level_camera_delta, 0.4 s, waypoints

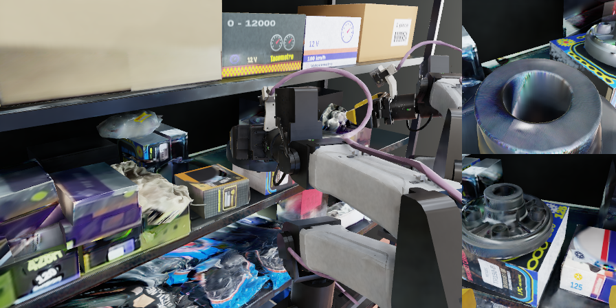R 304 201 858, -82 21 53, 53 -3 84, 74. L 67 217 692, -20 17 97, 98 2 20, 92. Camera 420, 0 34 94, 100 0 0

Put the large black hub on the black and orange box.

R516506509500513506501 L464496526515464498484
